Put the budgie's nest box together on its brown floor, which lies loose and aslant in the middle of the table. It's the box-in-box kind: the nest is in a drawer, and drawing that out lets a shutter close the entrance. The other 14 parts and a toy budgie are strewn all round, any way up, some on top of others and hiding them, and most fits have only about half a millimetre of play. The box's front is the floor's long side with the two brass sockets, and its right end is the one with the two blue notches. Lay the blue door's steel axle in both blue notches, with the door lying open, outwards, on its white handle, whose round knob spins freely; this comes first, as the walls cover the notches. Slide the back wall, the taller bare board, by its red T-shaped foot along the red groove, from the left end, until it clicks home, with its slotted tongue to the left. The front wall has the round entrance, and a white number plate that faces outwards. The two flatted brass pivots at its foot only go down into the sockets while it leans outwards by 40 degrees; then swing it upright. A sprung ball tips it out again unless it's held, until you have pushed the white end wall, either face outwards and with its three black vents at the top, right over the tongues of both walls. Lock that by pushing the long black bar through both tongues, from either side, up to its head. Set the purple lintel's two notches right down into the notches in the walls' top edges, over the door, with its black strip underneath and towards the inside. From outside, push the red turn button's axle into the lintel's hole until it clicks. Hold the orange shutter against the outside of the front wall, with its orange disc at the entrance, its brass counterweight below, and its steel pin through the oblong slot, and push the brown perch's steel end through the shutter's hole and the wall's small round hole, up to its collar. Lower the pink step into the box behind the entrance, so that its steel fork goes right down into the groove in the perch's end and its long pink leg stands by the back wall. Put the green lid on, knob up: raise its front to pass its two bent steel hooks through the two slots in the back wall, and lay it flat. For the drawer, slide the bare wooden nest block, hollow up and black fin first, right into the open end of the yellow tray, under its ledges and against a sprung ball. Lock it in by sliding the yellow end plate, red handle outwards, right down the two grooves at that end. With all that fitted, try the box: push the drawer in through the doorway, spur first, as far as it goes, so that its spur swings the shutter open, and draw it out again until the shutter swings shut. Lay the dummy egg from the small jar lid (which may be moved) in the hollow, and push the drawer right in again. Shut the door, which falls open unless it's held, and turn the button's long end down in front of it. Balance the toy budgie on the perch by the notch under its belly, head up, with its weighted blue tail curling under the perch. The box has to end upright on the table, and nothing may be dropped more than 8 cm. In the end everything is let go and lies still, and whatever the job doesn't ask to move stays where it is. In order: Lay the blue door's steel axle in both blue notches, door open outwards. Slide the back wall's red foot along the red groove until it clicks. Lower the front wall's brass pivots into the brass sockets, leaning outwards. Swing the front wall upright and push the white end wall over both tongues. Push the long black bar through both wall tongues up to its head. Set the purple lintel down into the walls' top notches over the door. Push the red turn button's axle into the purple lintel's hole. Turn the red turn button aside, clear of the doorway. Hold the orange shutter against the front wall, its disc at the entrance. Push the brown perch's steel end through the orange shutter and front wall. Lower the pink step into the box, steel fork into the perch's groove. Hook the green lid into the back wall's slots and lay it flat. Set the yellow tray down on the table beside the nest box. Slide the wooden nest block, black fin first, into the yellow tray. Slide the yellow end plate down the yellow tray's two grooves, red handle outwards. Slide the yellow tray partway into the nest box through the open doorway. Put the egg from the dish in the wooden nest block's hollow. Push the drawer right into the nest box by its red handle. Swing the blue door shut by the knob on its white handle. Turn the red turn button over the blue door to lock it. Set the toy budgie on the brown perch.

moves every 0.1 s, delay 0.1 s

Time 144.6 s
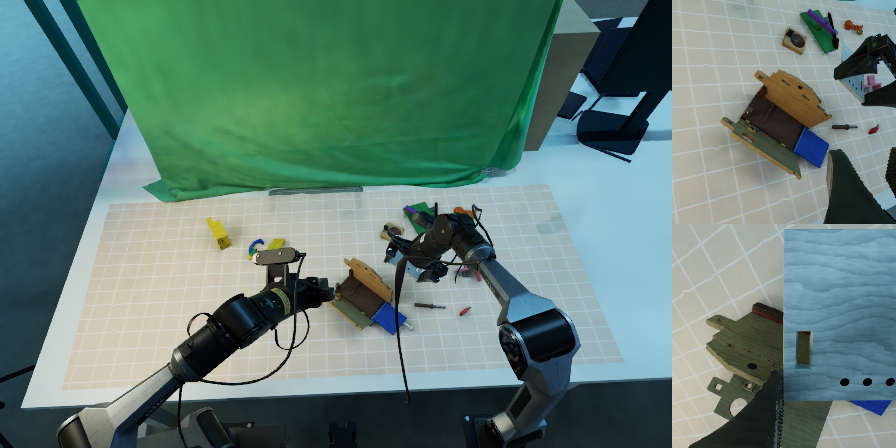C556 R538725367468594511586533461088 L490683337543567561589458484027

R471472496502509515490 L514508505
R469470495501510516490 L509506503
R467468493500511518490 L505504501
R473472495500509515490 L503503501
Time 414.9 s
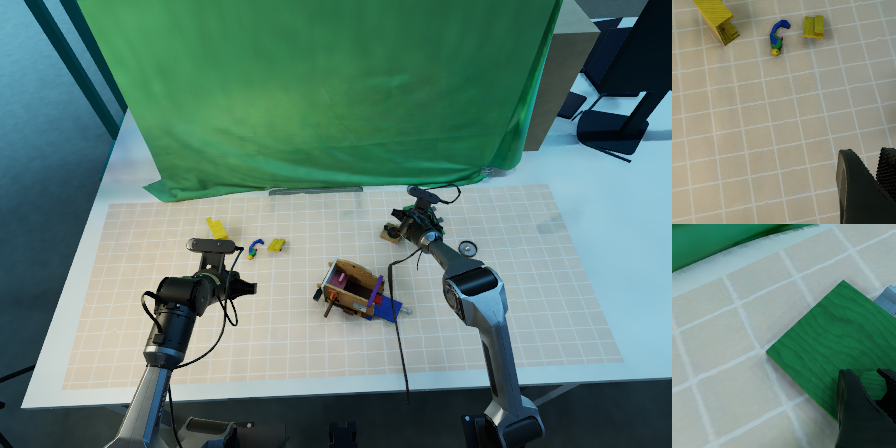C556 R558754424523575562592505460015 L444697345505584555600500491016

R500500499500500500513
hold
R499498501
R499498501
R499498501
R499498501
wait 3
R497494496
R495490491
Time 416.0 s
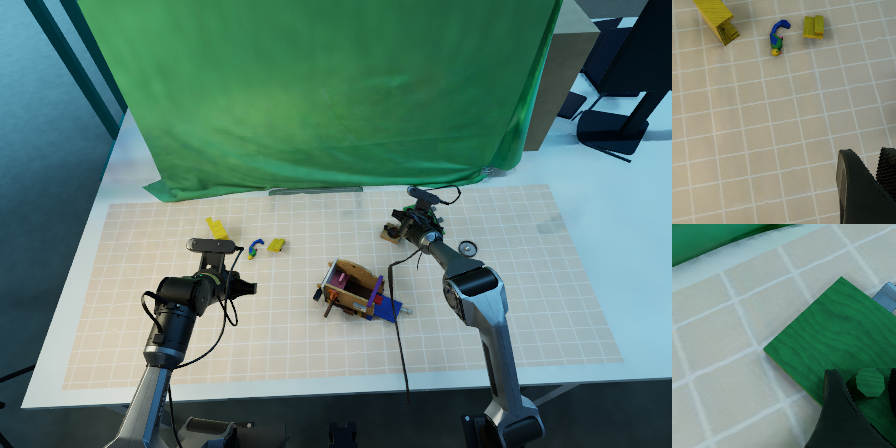C556 R558755424523575562592504460030 L444697345505584555600500491016

R495487487
R494488485
R495490486499499500500
R497491487
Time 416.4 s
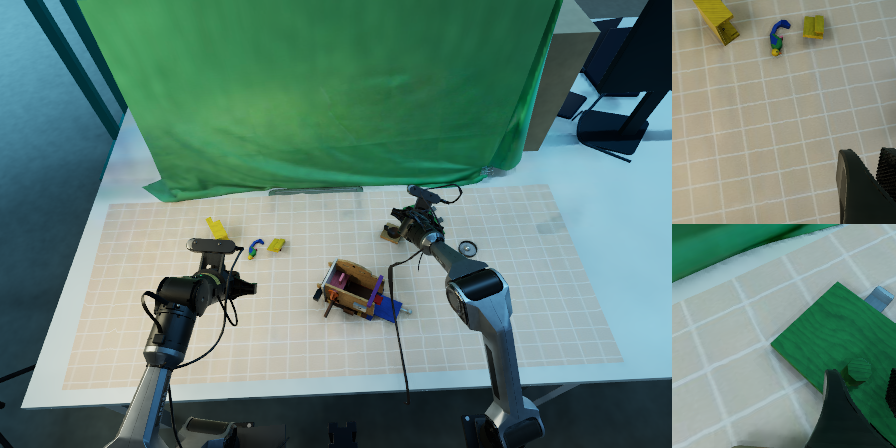C556 R557749421522574563592506460030 L444697345505584555600500491016

R498492488
R498492488
R498497490
R499501493
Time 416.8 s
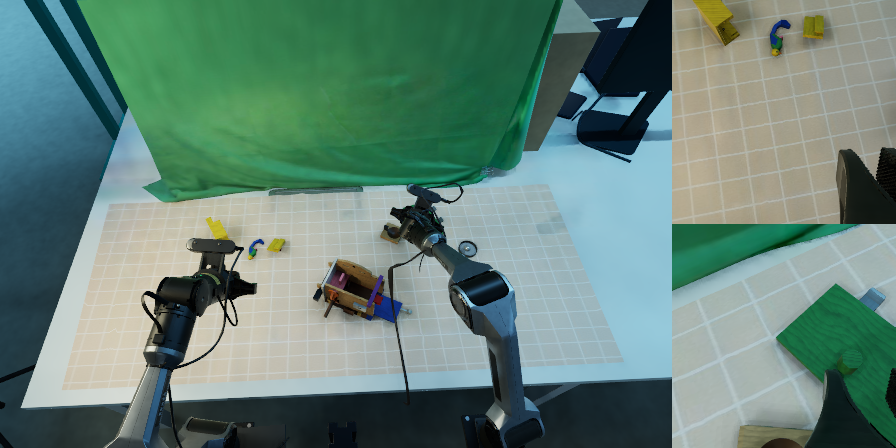C556 R555744419521574564592508462030 L444697345505584555600500491016

R501505494
R502506494
R502506494
R502505495
R501504496
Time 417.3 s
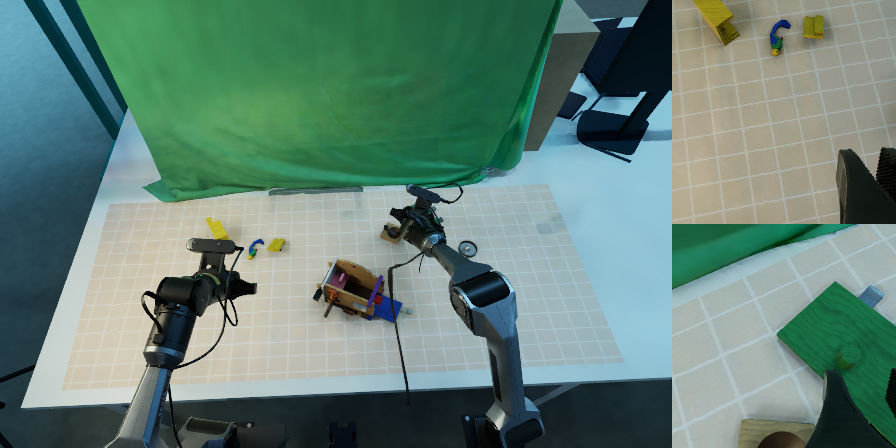C556 R555744418521574564592507461030 L444697345505584555600500491016

R500502498
R500502499
hold
hold
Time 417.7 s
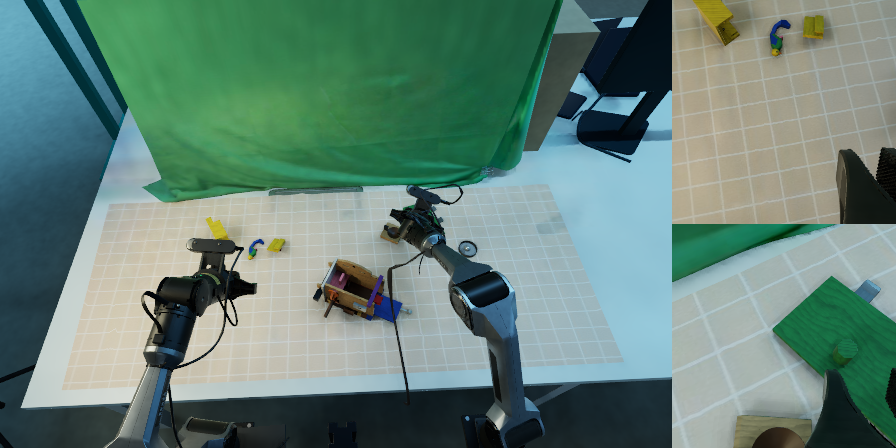C556 R555745417522575563592506461030 L444697345505584555600500491016

hold
R502506504500501500495
R504512509500501499495
R505516513
R505515514500501498500
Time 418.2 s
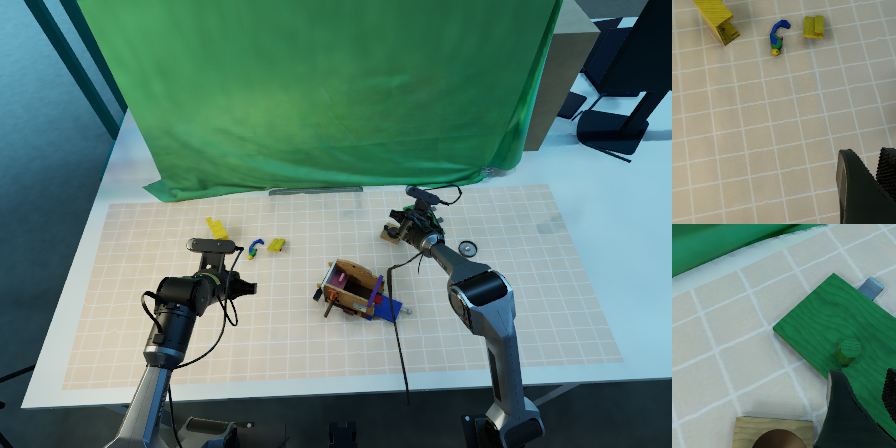C556 R555747418522575562592505461025 L444697345505584555600500491016

R506510512
R507506511
R507505510
R507505510
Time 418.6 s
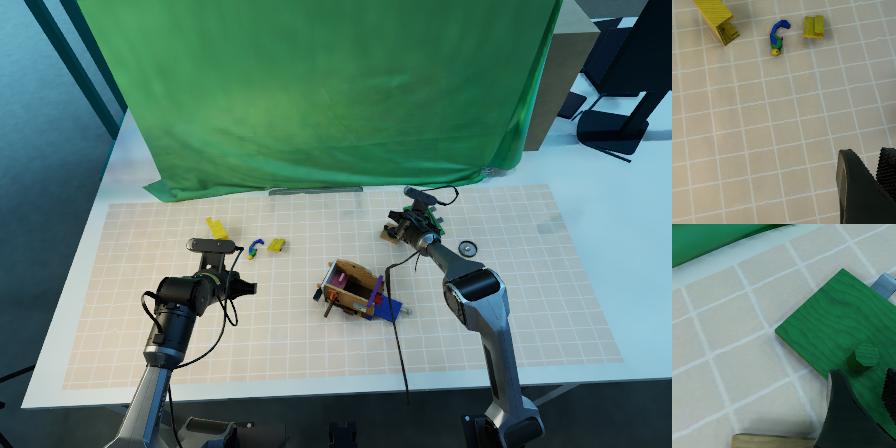C556 R555751421523575562592505460025 L444697345505584555600500491016

R506505509
R506505509
R506505510
R506504509
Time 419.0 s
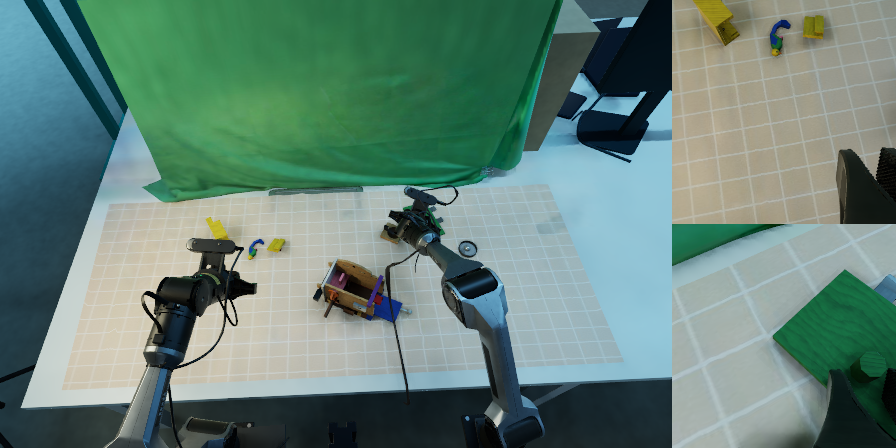C556 R556753422524575561592504460025 L444697345505584555600500491016

R505502507
R505500505
R504499505
R504499504
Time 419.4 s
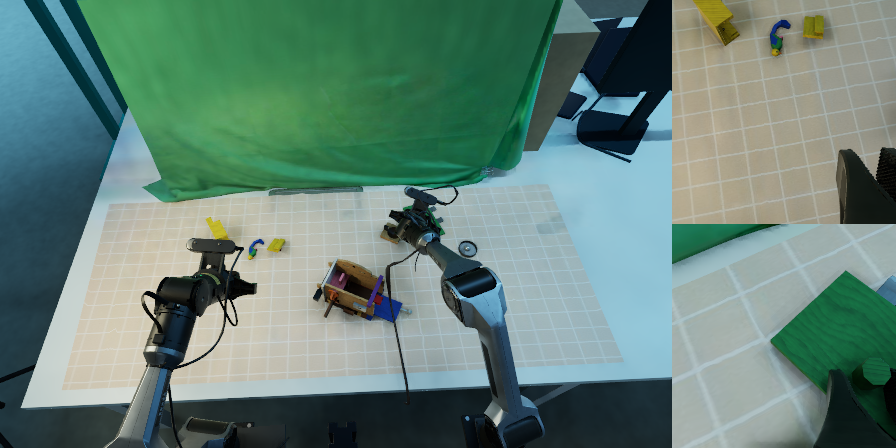C556 R557754423524575561591504460025 L444697345505584555600500491016

R503499504
R502499502
hold
hold
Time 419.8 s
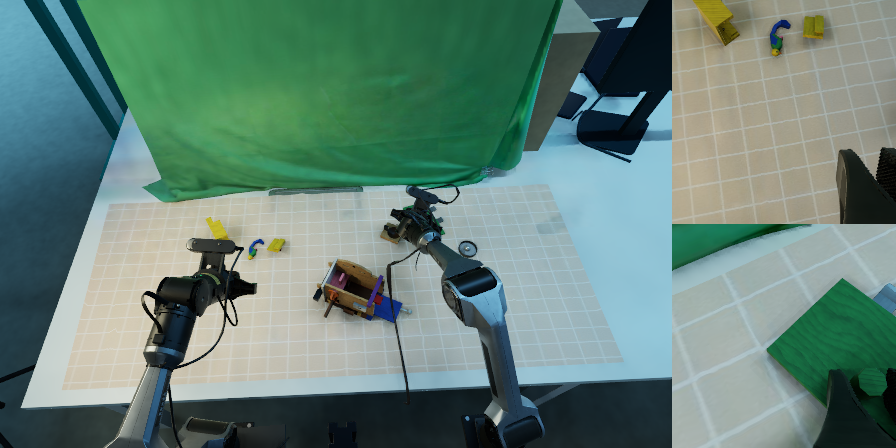C556 R558754424525575562591504459025 L444697345505584555600500491016

hold
hold
R499500500500500501475
R499500500500500501475
R499500500500500501487
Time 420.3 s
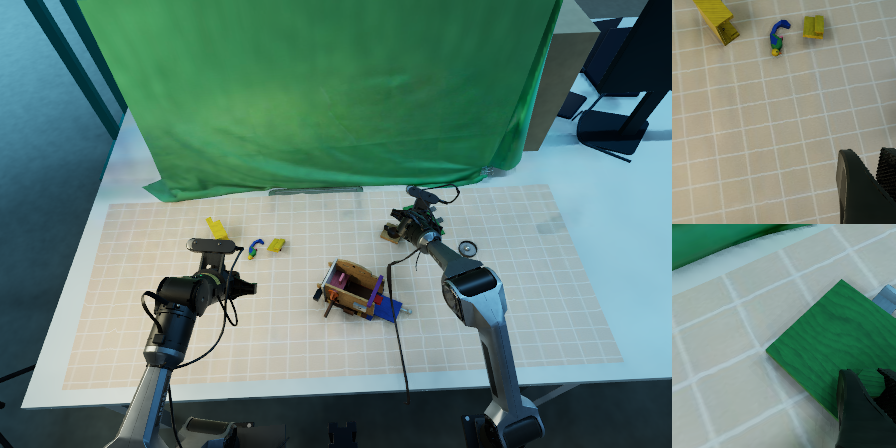C556 R558754424525575562591503459014 L444697345505584555600500491016

R499500500500500501487
R499500500500500501487
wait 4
R500491500
R501482500501499500490
R500470500
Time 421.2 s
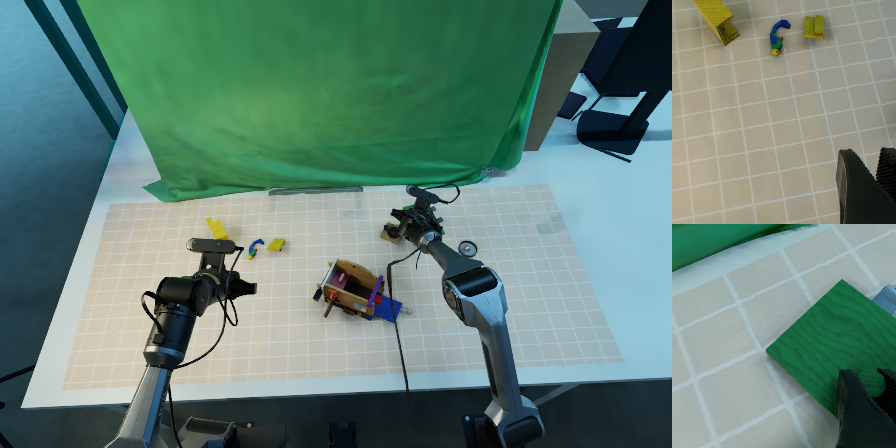C556 R557754424524575562591504460014 L444697345505584555600500491016

R500460500503499499490
R493449496502498499490
R486441492502497500490
R471441482500493501490
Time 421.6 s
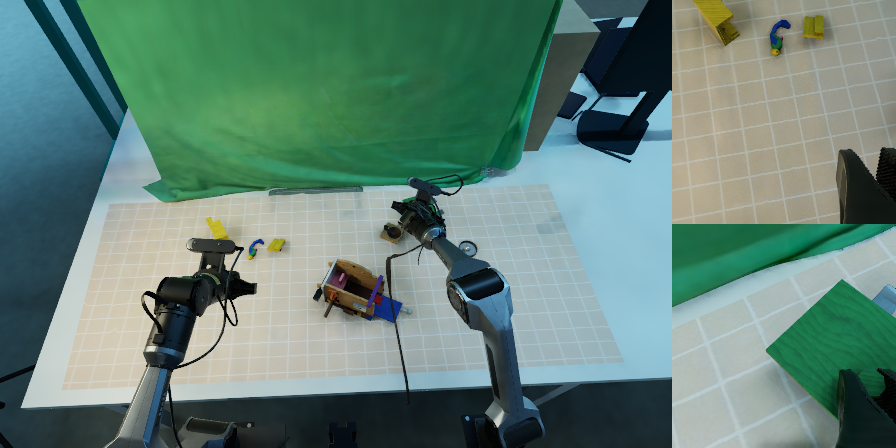C556 R557742424522574563592506462014 L444697345505584555600500491016

R458445474499490502490
R454458472499489502490
R458470472498490502490
R463479472497491502490
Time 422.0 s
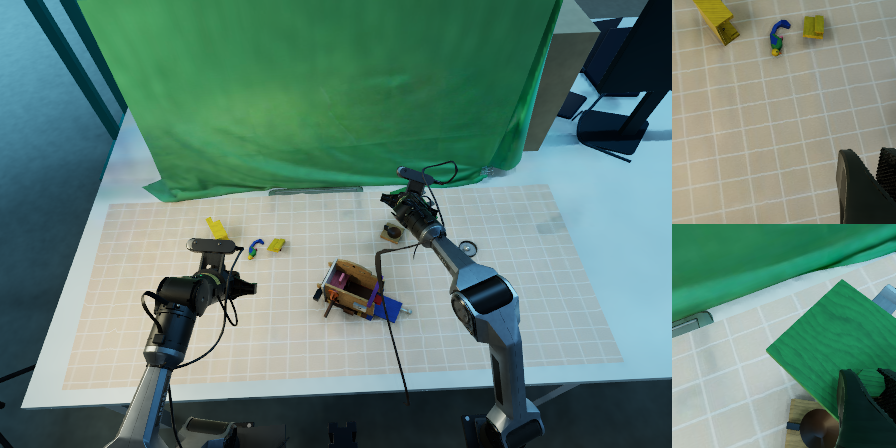C556 R544726417513575565595509471014 L444697345505584555600500491016

R475488478497494501490
R476490477497493501490
R473490474497492501490
R469489470497491501490
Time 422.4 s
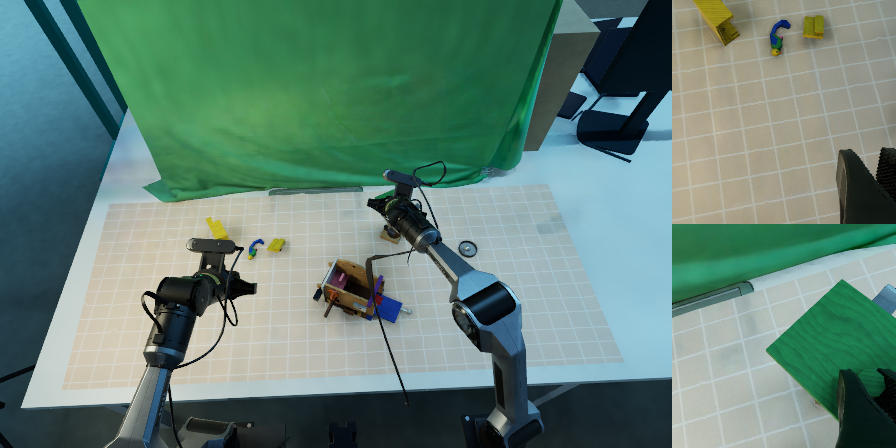C556 R535721410505577564597512478014 L444697345505584555600500491016

R473490475498493501490
R474492474498492501490
R473493471497492501490
R470493467497490501490
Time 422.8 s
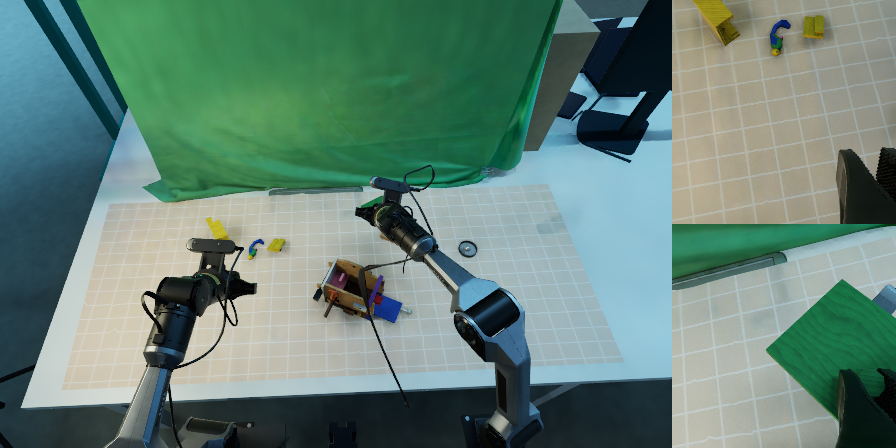C556 R526719402497578562598514487014 L444697345505584555600500491016

R476493474498492501490
R476495472498492501490
R475496469497491502490
R473496465497490502490
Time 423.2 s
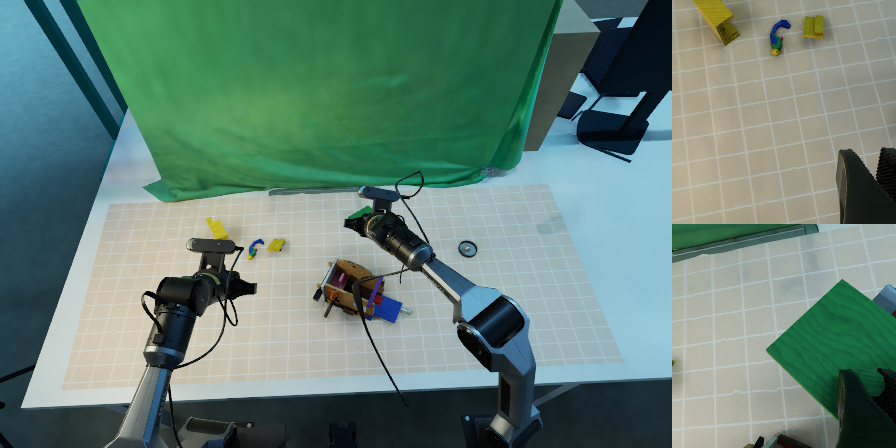C556 R518717392490580559599515495014 L444697345505584555600500491016

R477496472498492502490
R477496471498492502490
R477497468498491502490
R476498465498490502490
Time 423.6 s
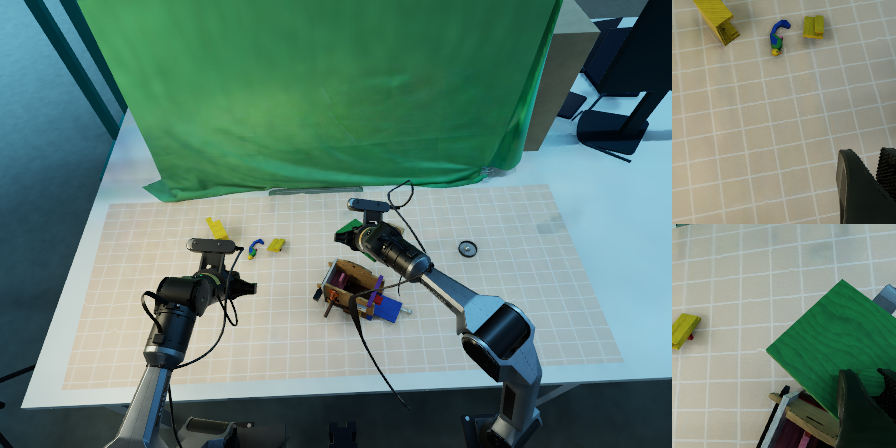C556 R512717382484582555598518503014 L444697345505584555600500491016

R475499463498489503490
R476500463498489503490
R479500466498490503490
R482500469498491502490
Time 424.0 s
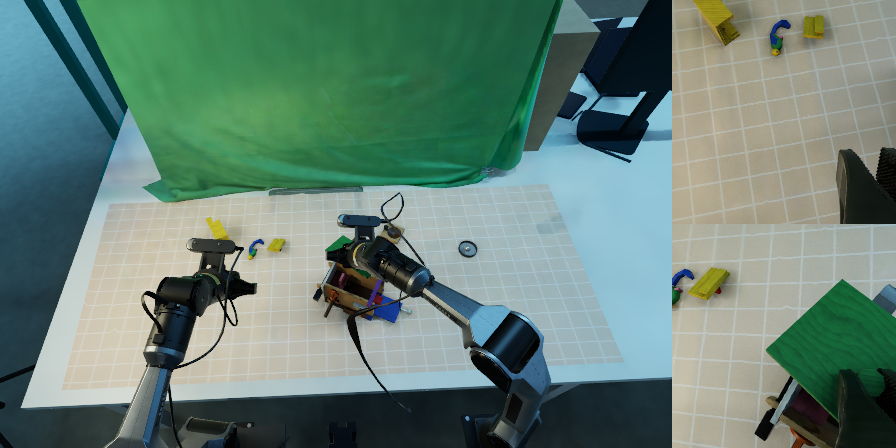C556 R506717372477583550597520511014 L444697345505584555600500491016

R484501471499492502490
R486502472499492502490
R487504473499492502490
R488504474498492502490
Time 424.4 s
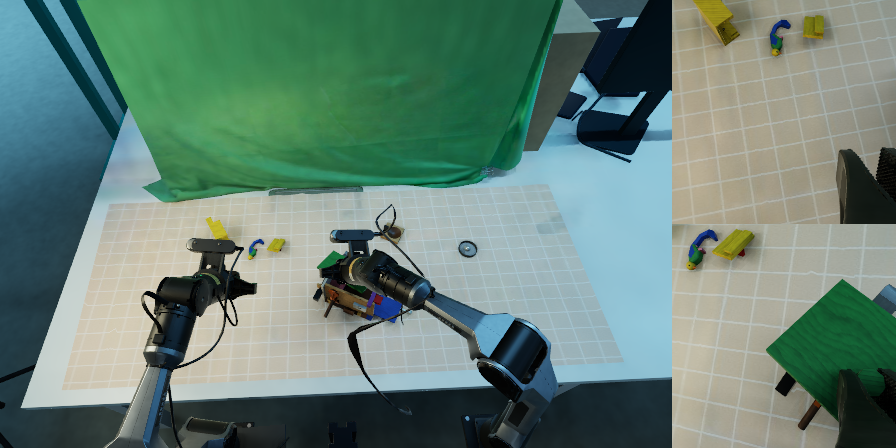C556 R501719361471584545595523520014 L444697345505584555600500491016

R490507475498492502490
R492508477498492502490
R494506484499494502490
R498507491500495501490
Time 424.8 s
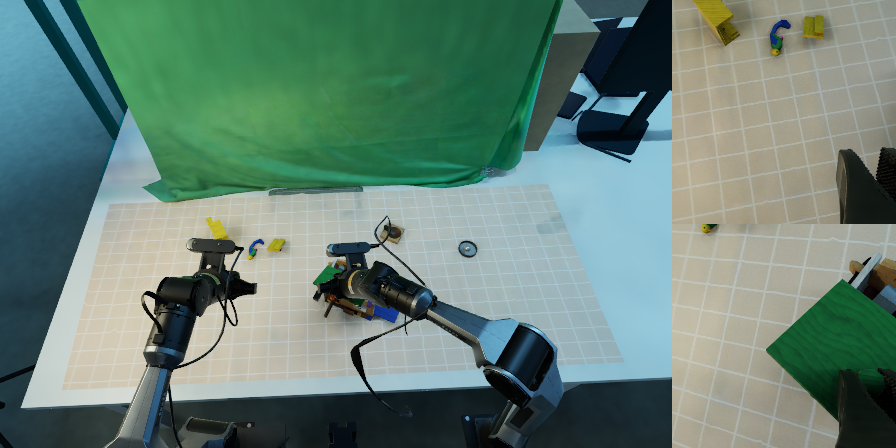C556 R499722354466585539593525526014 L444697345505584555600500491016

R500507497500496501490
R501507499500497501490
R502505502
R503504505
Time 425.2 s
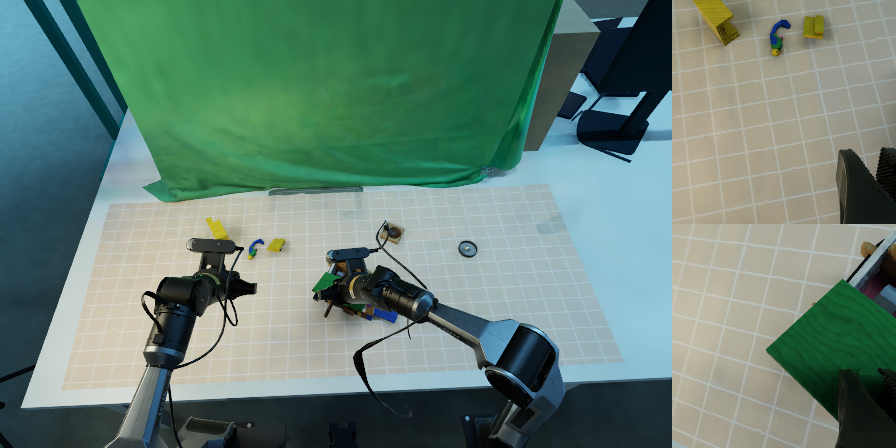C556 R499724352464586537592526529014 L444697345505584555600500491016

R504504506
R504505506
R504506506
R503506505
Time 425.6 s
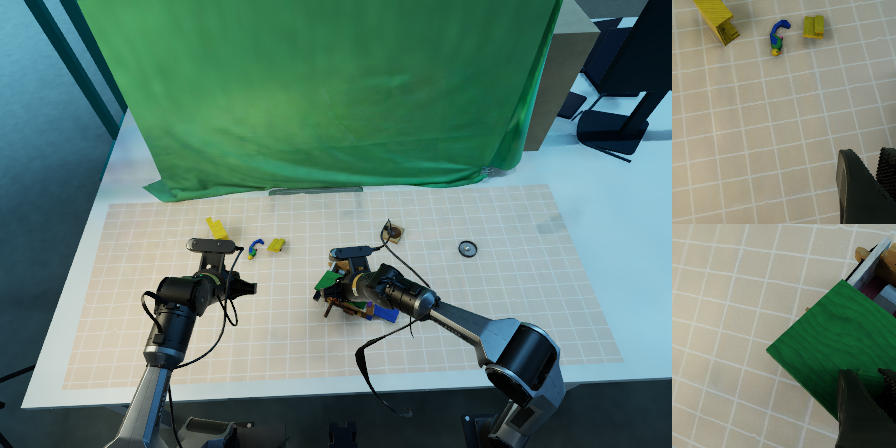C556 R500725354463585537592527529014 L444697345505584555600500491016

R501505503
R500504501
R500503501
R500503500
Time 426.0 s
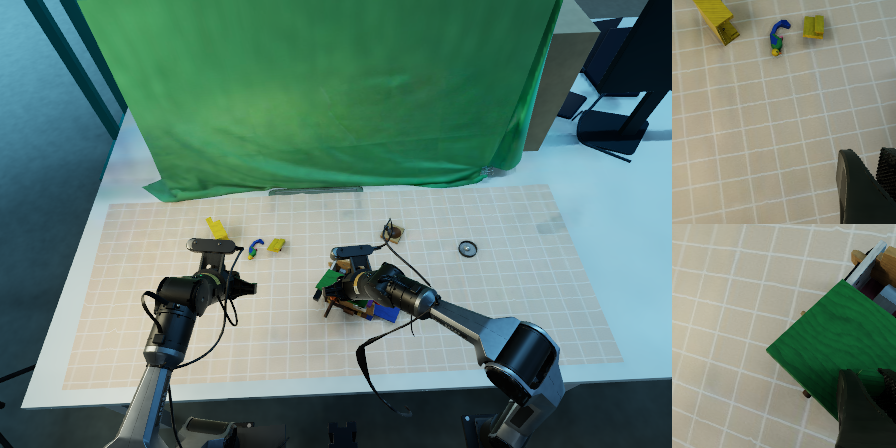C556 R501726355463585537592527529014 L444697345505584555600500491016

R500503500
R500502500
hold
hold
hold
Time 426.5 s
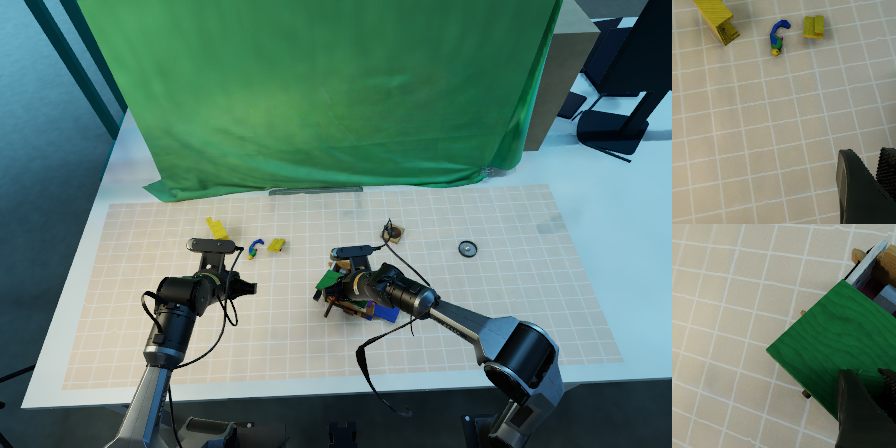C556 R501726355463585537592527530014 L444697345505584555600500491016

hold
R502501502
R504501504501499500490
R505501506
R504500506
R502499504
R501499502
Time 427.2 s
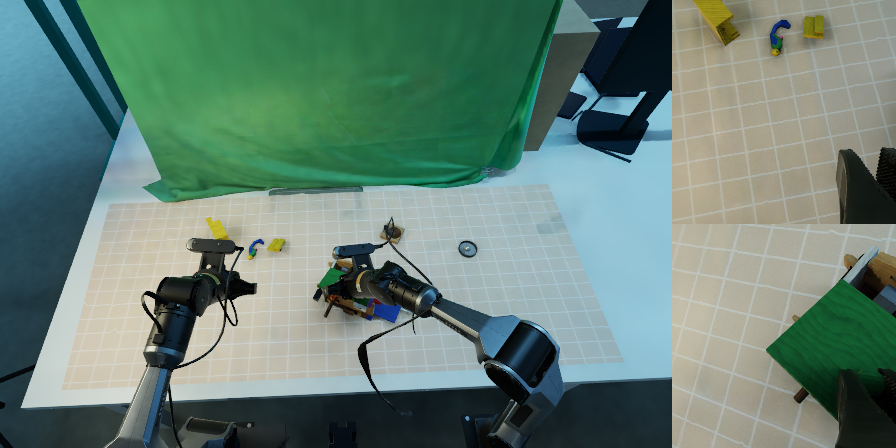C556 R502727356463585538592526531014 L444697345505584555600500491016

hold
hold
hold
hold
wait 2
